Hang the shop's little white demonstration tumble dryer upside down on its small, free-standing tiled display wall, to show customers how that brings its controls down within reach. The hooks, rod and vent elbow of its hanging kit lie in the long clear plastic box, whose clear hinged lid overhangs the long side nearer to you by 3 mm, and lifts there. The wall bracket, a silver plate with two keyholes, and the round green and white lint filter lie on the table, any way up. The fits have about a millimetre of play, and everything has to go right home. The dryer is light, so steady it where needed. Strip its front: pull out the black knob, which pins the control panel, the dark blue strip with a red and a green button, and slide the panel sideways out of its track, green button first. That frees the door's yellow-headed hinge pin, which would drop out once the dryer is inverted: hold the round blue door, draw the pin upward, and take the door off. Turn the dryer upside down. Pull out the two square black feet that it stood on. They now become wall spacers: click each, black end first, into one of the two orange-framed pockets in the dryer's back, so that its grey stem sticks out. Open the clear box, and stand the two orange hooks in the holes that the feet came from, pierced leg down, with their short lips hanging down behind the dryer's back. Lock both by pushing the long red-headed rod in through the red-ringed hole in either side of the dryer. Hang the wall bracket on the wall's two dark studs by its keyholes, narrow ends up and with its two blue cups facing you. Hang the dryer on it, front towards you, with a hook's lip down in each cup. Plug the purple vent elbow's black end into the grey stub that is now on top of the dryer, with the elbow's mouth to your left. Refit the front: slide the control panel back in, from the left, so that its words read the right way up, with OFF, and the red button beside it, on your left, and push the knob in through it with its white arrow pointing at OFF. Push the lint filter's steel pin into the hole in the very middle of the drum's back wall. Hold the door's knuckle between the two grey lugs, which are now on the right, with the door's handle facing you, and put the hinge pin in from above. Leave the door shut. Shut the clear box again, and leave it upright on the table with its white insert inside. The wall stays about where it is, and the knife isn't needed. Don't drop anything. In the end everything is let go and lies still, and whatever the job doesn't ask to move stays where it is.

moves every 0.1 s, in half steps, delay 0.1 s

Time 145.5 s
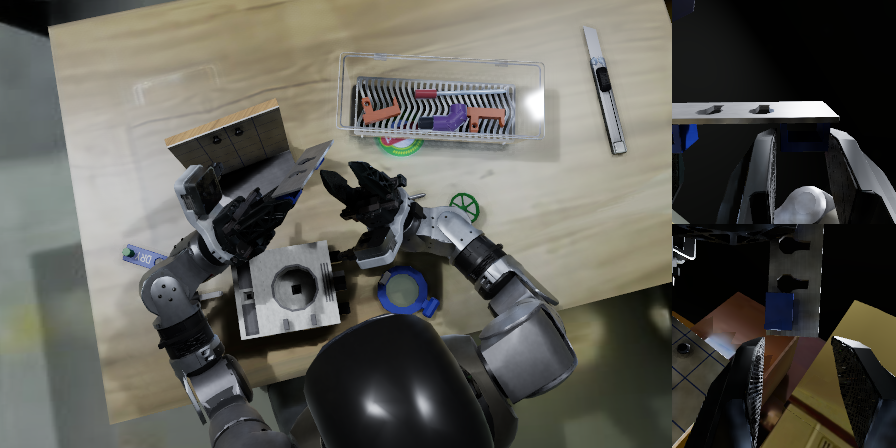C580 R494685297443423528582443510036e554709259 L484667286570435530468434432024e458705233

R492494486 L497480497507502498490
R492494486 L496482499507502498490
R492494486 L496482499507502498490
R492494486 L498482499505502498490
R492494486 L498482499
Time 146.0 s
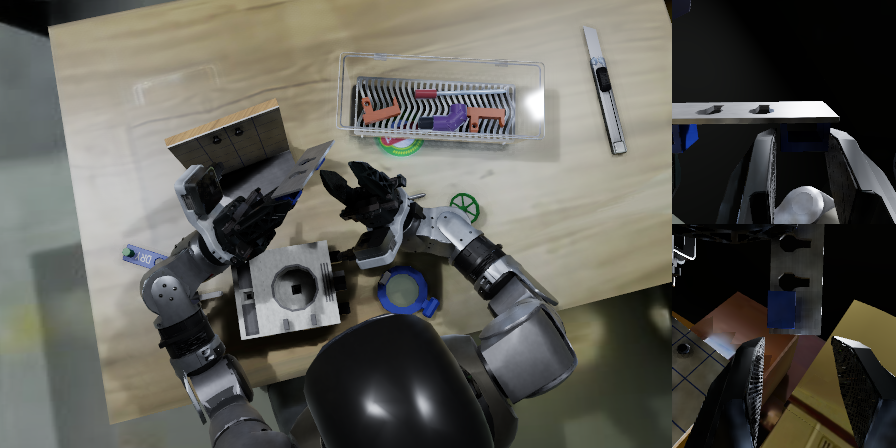C580 R494685297443423528582443510036e553709259 L484667286569434529467435432024e458705234

R494494487 L498482499
R496496492 L497480497507502498490
R498498495 L497480497507502498490
L497480497507502498490
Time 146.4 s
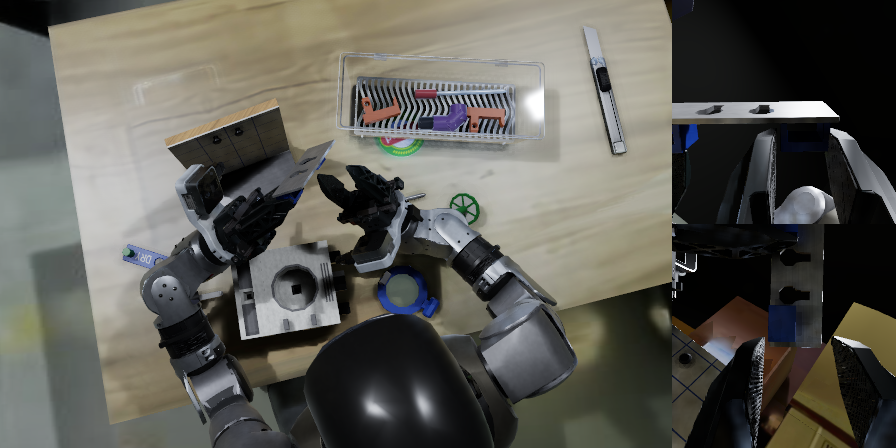C580 R493684296444422526582444511036e553709259 L484667286570435530467434432024e458705234

L497480497507500498490
L497480497507500498490
L497480497507502498490
L497480497508502496490
L495480496508502496490
